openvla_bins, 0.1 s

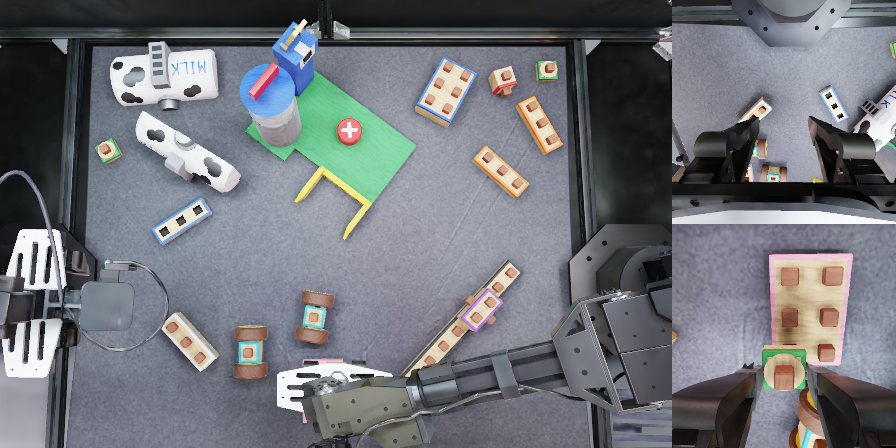R 0 224 772, 1 11 99, -100 0 1, 31. L -315 91 637, 4 13 99, 1 -99 13, 53. Camera 844, 0 -12 -99

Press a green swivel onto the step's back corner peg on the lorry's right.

127 128 129 128 128 128 0 128 128 128 128 128 129 255
